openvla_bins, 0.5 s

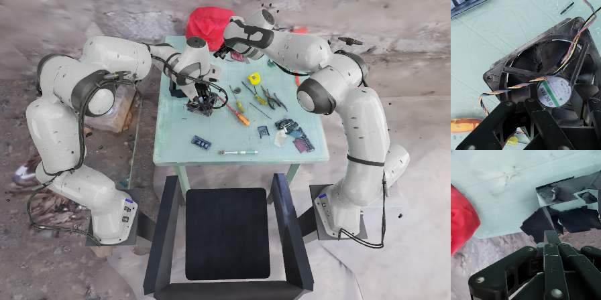R -42 -457 1265, -60 14 79, -35 84 -41, 0. L -106 -239 1242, -1 42 91, -61 -72 32, 44. Camera 1135, 0 -44 -90

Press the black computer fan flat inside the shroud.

128 128 128 128 128 128 0 92 83 141 128 114 99 10
